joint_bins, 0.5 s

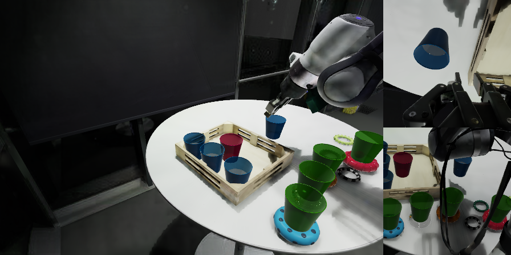R joints 0 26 -2 -122 -12 178 3, 698 -2 141, 51 -2 -86, -12 99 -9, 27. Camera 286 563 448, 76 -42 -49, -51 -86 -4

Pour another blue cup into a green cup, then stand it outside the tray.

139 135 133 140 134 122 140 79
